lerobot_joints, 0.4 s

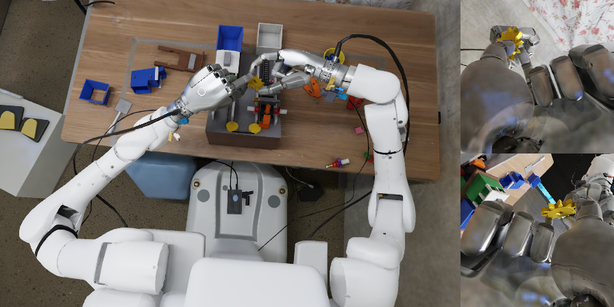R joints -40 -34 -5 -121 14 -17 60, 432 -2 367, -46 75 -48, -89 -42 19, 44, tips -65 -135 237, -63 -192 239, -29 -143 139, -8 -144 134, 11 -149 126. L joints 65 63 12 -133 51 -7 30, 431 23 373, 64 -62 -45, 40 -23 89, 7, tips -58 158 216, -58 173 218, -33 153 124, -12 156 120, 8 161 112. Camera 107 43 1037, 20 2 -98, 8 -100 0
{"right_j1.pos": -40.2, "right_j2.pos": -34.5, "right_j3.pos": -5.2, "right_j4.pos": -120.9, "right_j5.pos": 13.6, "right_j6.pos": -17.5, "right_j7.pos": 60.3, "right_grip.pos": 46, "right_thumb_x.pos": -64.9, "right_thumb_y.pos": -134.6, "right_thumb_z.pos": 237.3, "right_index_x.pos": -62.9, "right_index_y.pos": -192.0, "right_index_z.pos": 238.5, "right_middle_x.pos": -29.1, "right_middle_y.pos": -142.9, "right_middle_z.pos": 139.1, "right_ring_x.pos": -8.3, "right_ring_y.pos": -143.5, "right_ring_z.pos": 134.2, "right_little_x.pos": 11.3, "right_little_y.pos": -148.9, "right_little_z.pos": 126.0, "left_j1.pos": 65.0, "left_j2.pos": 63.4, "left_j3.pos": 11.9, "left_j4.pos": -132.7, "left_j5.pos": 50.7, "left_j6.pos": -7.0, "left_j7.pos": 30.4, "left_grip.pos": 7, "left_thumb_x.pos": -58.0, "left_thumb_y.pos": 158.4, "left_thumb_z.pos": 216.2, "left_index_x.pos": -58.2, "left_index_y.pos": 173.2, "left_index_z.pos": 217.6, "left_middle_x.pos": -32.9, "left_middle_y.pos": 153.4, "left_middle_z.pos": 123.6, "left_ring_x.pos": -11.7, "left_ring_y.pos": 155.9, "left_ring_z.pos": 119.9, "left_little_x.pos": 8.2, "left_little_y.pos": 161.3, "left_little_z.pos": 112.3}

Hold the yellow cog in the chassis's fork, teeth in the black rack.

{"right_j1.pos": -40.1, "right_j2.pos": -34.5, "right_j3.pos": -5.2, "right_j4.pos": -120.8, "right_j5.pos": 13.9, "right_j6.pos": -17.0, "right_j7.pos": 60.4, "right_grip.pos": 0, "right_thumb_x.pos": -52.9, "right_thumb_y.pos": -155.3, "right_thumb_z.pos": 230.0, "right_index_x.pos": -51.2, "right_index_y.pos": -159.5, "right_index_z.pos": 228.5, "right_middle_x.pos": -29.1, "right_middle_y.pos": -142.9, "right_middle_z.pos": 139.1, "right_ring_x.pos": -8.3, "right_ring_y.pos": -143.5, "right_ring_z.pos": 134.2, "right_little_x.pos": 11.3, "right_little_y.pos": -148.9, "right_little_z.pos": 126.0, "left_j1.pos": 65.0, "left_j2.pos": 63.0, "left_j3.pos": 12.2, "left_j4.pos": -132.3, "left_j5.pos": 51.0, "left_j6.pos": -7.2, "left_j7.pos": 31.0, "left_grip.pos": 0, "left_thumb_x.pos": -58.0, "left_thumb_y.pos": 158.4, "left_thumb_z.pos": 216.2, "left_index_x.pos": -58.2, "left_index_y.pos": 173.2, "left_index_z.pos": 217.6, "left_middle_x.pos": -32.9, "left_middle_y.pos": 153.4, "left_middle_z.pos": 123.6, "left_ring_x.pos": -11.7, "left_ring_y.pos": 156.0, "left_ring_z.pos": 119.8, "left_little_x.pos": 8.2, "left_little_y.pos": 161.3, "left_little_z.pos": 112.3}
